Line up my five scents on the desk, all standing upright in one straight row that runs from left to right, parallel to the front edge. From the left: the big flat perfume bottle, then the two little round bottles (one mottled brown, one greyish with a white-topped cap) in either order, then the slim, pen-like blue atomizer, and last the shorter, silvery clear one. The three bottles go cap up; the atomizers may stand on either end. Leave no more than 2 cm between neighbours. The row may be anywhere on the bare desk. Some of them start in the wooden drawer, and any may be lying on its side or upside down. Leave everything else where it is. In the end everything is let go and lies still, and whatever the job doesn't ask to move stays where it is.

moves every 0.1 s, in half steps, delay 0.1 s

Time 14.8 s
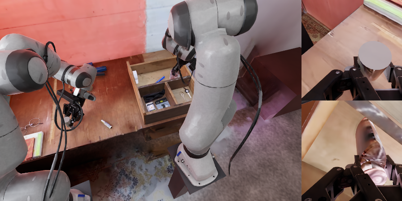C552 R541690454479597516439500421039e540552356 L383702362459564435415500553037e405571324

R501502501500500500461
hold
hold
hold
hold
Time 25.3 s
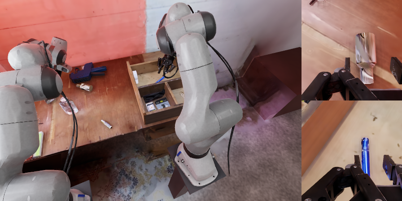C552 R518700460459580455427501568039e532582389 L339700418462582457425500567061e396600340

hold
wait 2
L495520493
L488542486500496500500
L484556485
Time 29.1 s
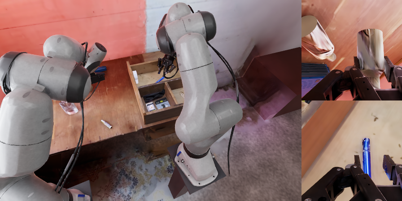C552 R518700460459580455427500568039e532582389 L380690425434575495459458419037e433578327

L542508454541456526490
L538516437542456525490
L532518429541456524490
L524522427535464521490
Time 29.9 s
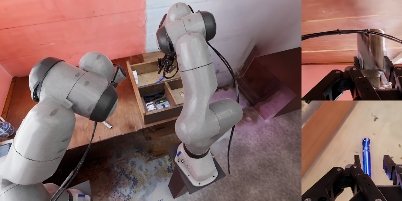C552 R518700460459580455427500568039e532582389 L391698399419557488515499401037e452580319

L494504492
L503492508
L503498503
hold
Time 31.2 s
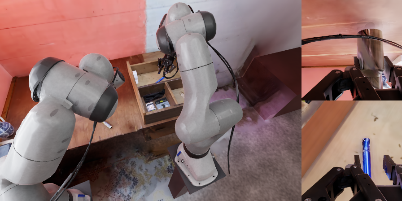C552 R518700460459580455427500568039e532582389 L389702396419557488514499401037e452581319

L501506501
L500506500
L500506500500500500524
L500504500501500499524
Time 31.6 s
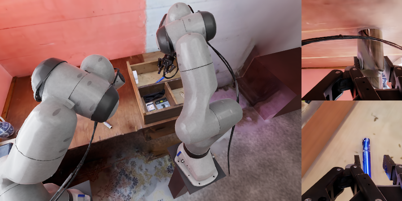C552 R518700460459580455427500568039e532582389 L389703396419557488514499401037e453582319

L501502501501500499524
L500502500501500499517
L501500499500500500507
hold
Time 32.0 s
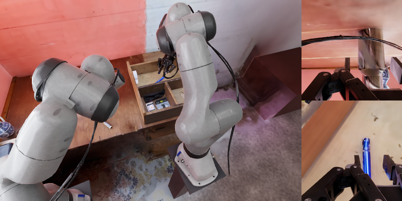C552 R518700460459580455427500568039e532582389 L389704396419557488514499401062e453581319

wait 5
L500458500
L500418500
L500390500
L497398497
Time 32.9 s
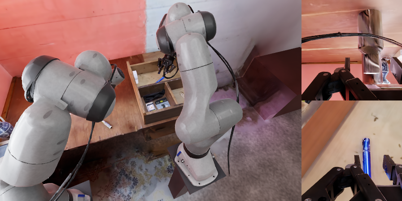C552 R518700460459580455427500568039e532582389 L390690397419558488514500401061e448573314

L499412499500506479500
L503412500501512455500
L496416502500514438500
L489428506499516439500
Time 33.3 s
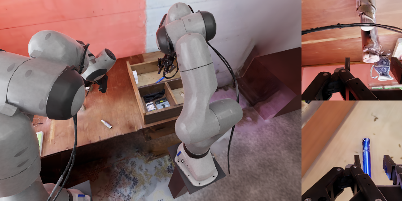C552 R518700460459580455427500568039e532582389 L390673397433574493509498400061e436559304

L496476531500516443500
L499506548500516443500
L485546573500516441505
L479566589500516441505
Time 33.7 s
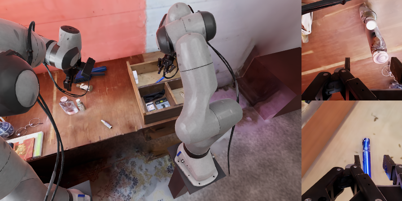C552 R518700460459580455427500568039e532582389 L388668403471596498496497400062e420553299

L483582598500516441500
L486578601500516441500
L485568597500516438500
L480566596500516438500
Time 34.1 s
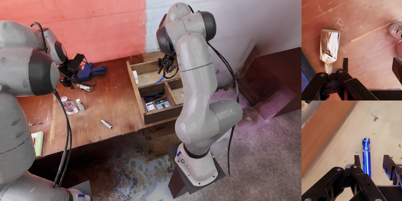C552 R518700460459580455427500568039e532582389 L384686424519598499484502401067e412571323

L480568593500516441500
L492540563500510465500
L494528554500508473500
L500516541502508477500
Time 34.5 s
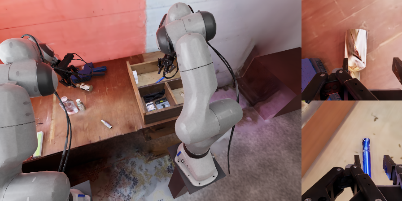C552 R518700460459580455427500568039e532582389 L381696436546589497478508403067e396592337

L491520524499504483500
L486512506
L507488504
L507492501
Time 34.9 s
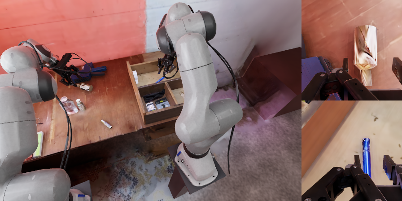C552 R518700460459580455427500568039e532582389 L380699440554584496477510403067e390603340

L496506496
L493504499
hold
L503500503
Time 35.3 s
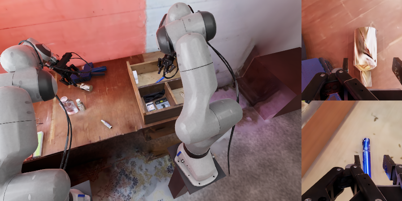C552 R518700460459580455427500568039e532582389 L380699440554584495476510403067e391602340

hold
hold
hold
hold
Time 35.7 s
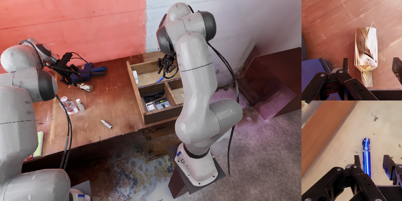C552 R518700460459580455427500568039e532582389 L380699440554584495477510403067e391602340

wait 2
L508522500
L516544501
L517558502
L514554502
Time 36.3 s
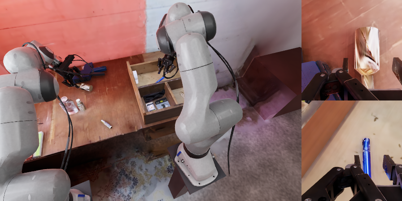C552 R518700460459580455427500568039e532582389 L382705440554584495476509403067e391604340

L508532500
L506518500
L504508501503500500460
L501506501503500500460
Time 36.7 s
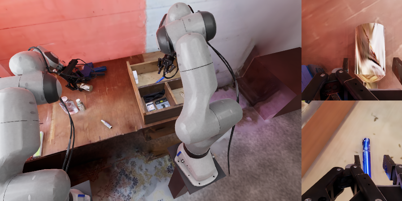C552 R518700460459580455427500568039e532582389 L384711440554584495476510403063e392607341

L500504500500500500460
L500500500500500500460
L500498500500500500460
L499500499500500500460
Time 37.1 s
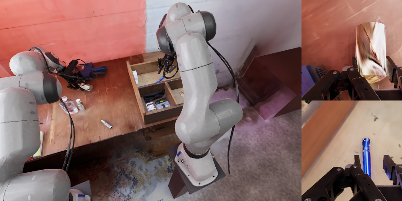C552 R518700460459580455427500568039e532582389 L384712440554584496476510403043e392607341

L500500500500500500460
L507468495500498506490
L517436491501498511490
L546438474500494535490
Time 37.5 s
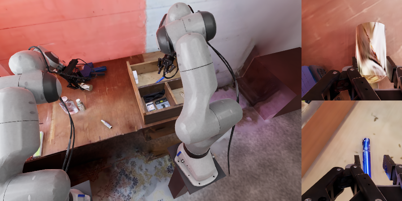C552 R518700460459580455427500568039e532582389 L385708440552585496477510403043e394604341

L540476474499494531490
L562502465502490542490
L557496458501486552490
L581472447504486566490
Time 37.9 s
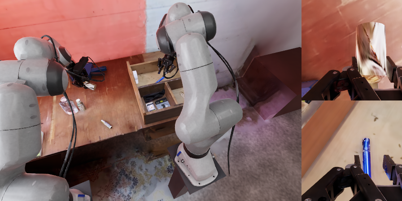C552 R518700460459580455427500568039e532582389 L394703435527596498481504402043e411585334

L597468445502486566490
L570484447502486566490
L543484447500486565490
L533476446503486565490
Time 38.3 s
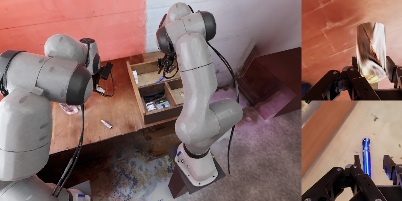C552 R518700460459580455427500568039e532582389 L412697424480598500490498401043e437574322

L496478439502486566490
L473482438502486566490
L443486432503484565490
L430484431503486565490
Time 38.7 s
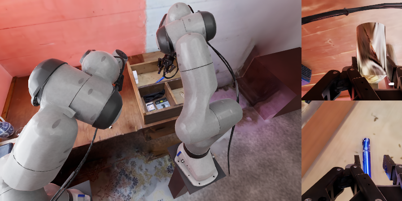C552 R518700460459580455427500568039e532582389 L411693411437578497501497400043e458579312

L439512445502490551490
L460540464503494535490
L480532487502496515490
L493506499
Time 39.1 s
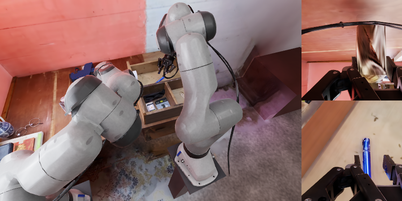C552 R518700460459580455427500568039e532582389 L401698400416553493509500400043e471591309

L503488506
L499494499
hold
hold
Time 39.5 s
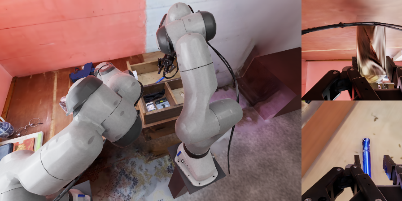C552 R518700460459580455427500568039e532582389 L401697400416553492509500400043e471592309

hold
hold
hold
hold
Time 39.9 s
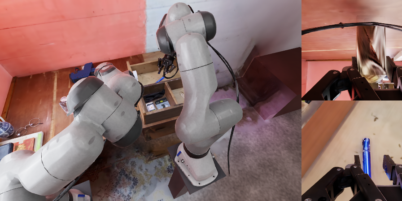C552 R518700460459580455427500568039e532582390 L401697400415553492509500400043e471593310

hold
R501518501 L500510500
R501538501 L500520500
R500550503 L499522501
R499546504 L499516501
R497528506 L499508501
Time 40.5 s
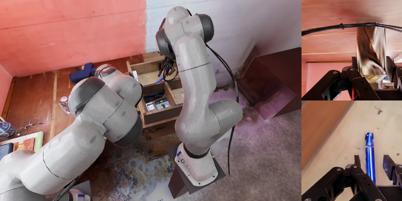C552 R518707459459580455427501568039e532585391 L401700400415553492509500400043e471594310

R499518504 L500508500
R499512504 L500508500500500500524
R500508503 L500506500500500500524
R499504501500500500461 L499502501500500500524
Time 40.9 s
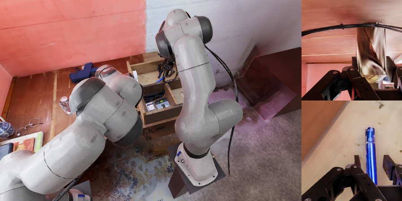C552 R518711460459580455427501568039e532587393 L401701400415553492509500400046e471595311

R499502501500502500461 L499500501500500500516
R499502501500502500464 L499500501500500500507
R499502501501500501473
R499502501501500501482
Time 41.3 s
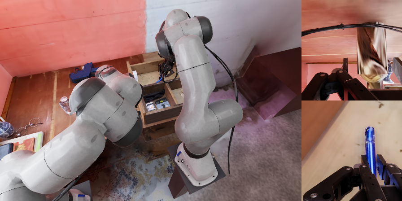C552 R518711460459579455427501568017e532587393 L401701400416553492509500400067e471595311

R499502501500500500486
R499502501500500500486
R499502501501500499486
hold
hold
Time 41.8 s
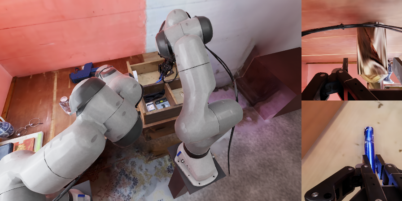C552 R518711460459580456427500568015e532587393 L400702400415553493509500400067e471595311

hold
hold
R501460499 L500460500
R501418499 L500418500
R501382499 L494392492500500494500
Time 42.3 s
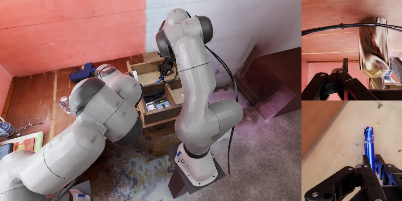C552 R518707460460580456427500568015e532585392 L400697401415553493509500400067e471592310

R503382497 L484400485500500492500
R503402494512484511490 L454428479503502470507
R500404494525466520490 L439444477507506447507
R497404492532460524490 L423450468510506433512
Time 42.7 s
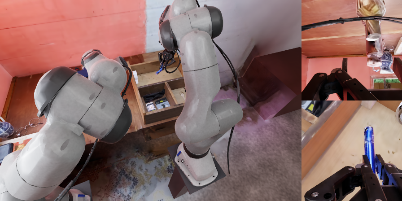C552 R518685461459581458421492561015e535574384 L395679400424565494508501400071e460574302

R494410492534458525490 L419450464508506437507
R471440479534456528490 L428452472507508442512
R450460468534456528490 L432454473507508442507
R419490453535458527490 L426452471507506439505
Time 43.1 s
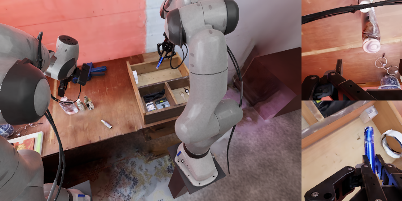C552 R513669458456583465411464527015e539562373 L378668394461592502505505400085e422551290

R403506444535460527490 L426452468507506439500
R395518437535458527490 L431450481507508439500e314534417
R398516442535458527490 L436450493509508440500e353550442
R398512445534458528490 L441454511506508440500
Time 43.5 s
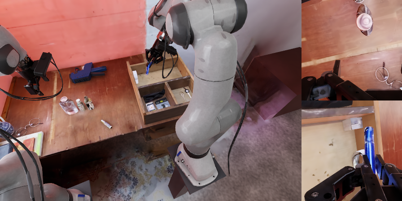C552 R493671447450582472418445486015e538556363 L362658389506599510504510401088e380552273

R397512444535458530490 L440454524506508440500
R397514444535458530490 L441456544506508437500
R397514444537460528490 L440456557507506439500
R394512444534460528490 L465476536503504464500
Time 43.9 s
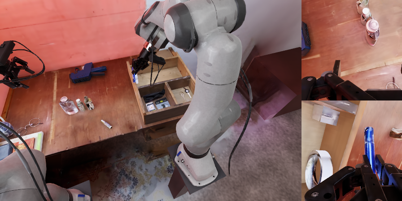C552 R471675435443578475441440446015e536554358 L349648395549586515506514401088e356567272

R394512444534458528490 L493492510498504493500
R394512447535458530490 L513496495497502506500
R394516450535458530490 L507498495
R394516447534458528490 L500506497
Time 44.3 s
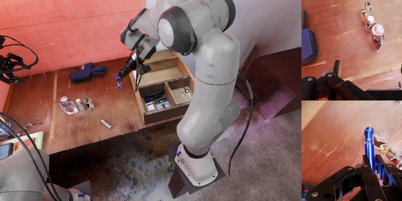C552 R448678422436573475475450417015e531555357 L346646398557581515505514401088e350575277

R393514448534458528490 L501506499
R391512450535458530490
R391514450535458530490
R406524460534458528490
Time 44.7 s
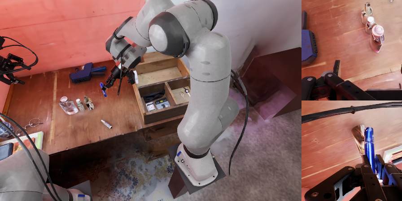C552 R426682410431567471513473405015e523559360 L346646398557581515505514401088e349575277

R421532468534458528490
R460558488524470522490
R486576501513484515490
R500548508506494508490
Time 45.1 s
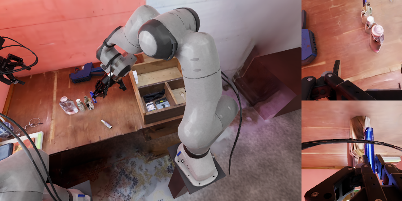C552 R414693403429562467541497409015e515566365 L346646398557581515505514401088e349575276

R493506507
R492478503
R496486499
hold
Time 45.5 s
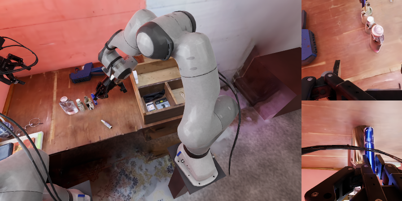C552 R413696404428561467542500409015e514570368 L346646398557581515505514401088e349575276

R499500504
R497498503
hold
hold
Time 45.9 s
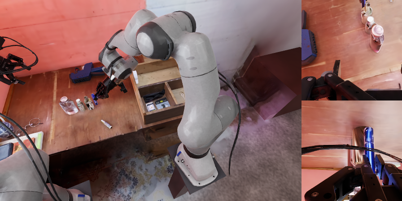C552 R413696404428561467542500409014e514570369 L346646398558580515505514401088e349575276

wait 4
R500510500
R500522500
R500522500
R499514501
R499504501
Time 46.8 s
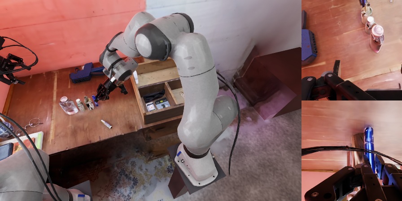C552 R414700404428561466542499409014e513572370 L346646398558580515505514401088e349575276

R500506500
R500506500500500500525
R500504500500500500525
R500502500500500500525
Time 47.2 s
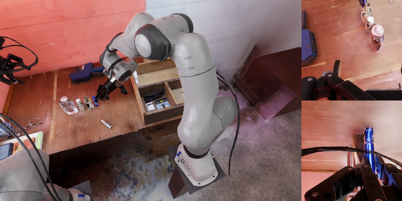C552 R413701404428560466542500409023e512572370 L346646398558580515505514401088e349575276

R500500500500500500516
R500500500500500500508
hold
hold
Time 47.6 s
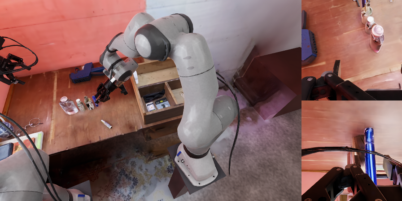C552 R413701404428560466542500409039e513572370 L346646398558580515505514401088e349575276

hold
R520474508
R540446515
R548442501498508482500
R540462480495518463500
R522490455498524449500
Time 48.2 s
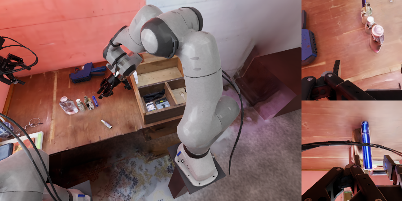C552 R422692405433568470535493407039e518564363 L346646398558580515505514401088e349575276

R519494452496528448500
R528496458495530446500
R525498466495526452500
R517498478497518465500
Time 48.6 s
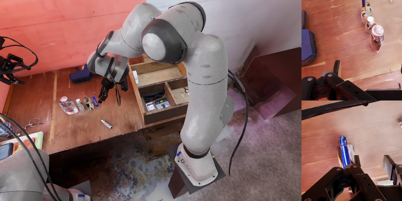C552 R425692396453585477514482403039e517558352 L346646398558580515505514401088e349575276

R516500474498520460500
R517502472495524458500
R512500475498518463500
R506502473498520463500
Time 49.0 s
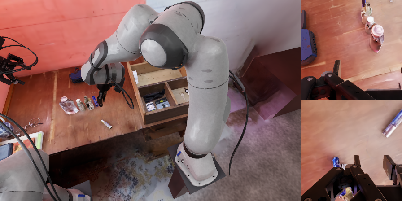C552 R427692390475595480494478403039e515557347 L346646398558580515505514401088e349575276

R516512471495528452500
R507518460496530442500
R494518459496530445500
R500524467496530445500
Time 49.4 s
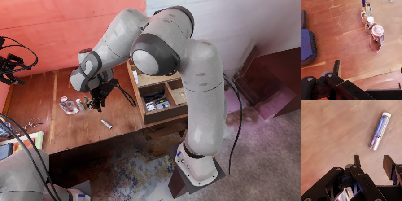C552 R429695382505598479468481407039e508561344 L346646398558580515505514401088e349575276

R500524470495528446500
R493522464496528445500
R493522461496530445500
R495510482499516469500
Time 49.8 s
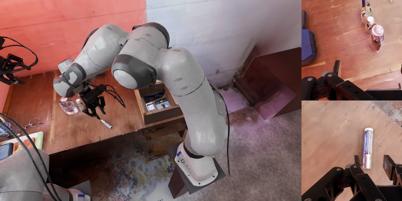C552 R430701373537588470443496418039e495573345 L346646398558580515505514401088e349575276

R494500500500504494500
R503490506
R504492498
hold
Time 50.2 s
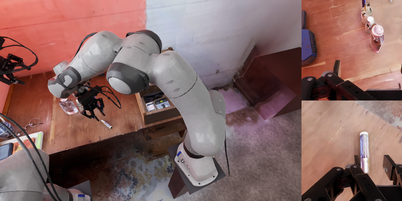C552 R429701372542585468439500421039e490578346 L346646398558580515505514401088e349575276

hold
hold
hold
hold
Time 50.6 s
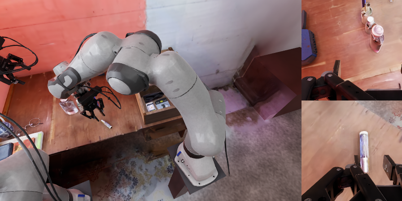C552 R429702372542585468439500421039e490579346 L346646398558580515505514401088e349575276

hold
R506518500500498500500
R510538501
R513552498
R510548495
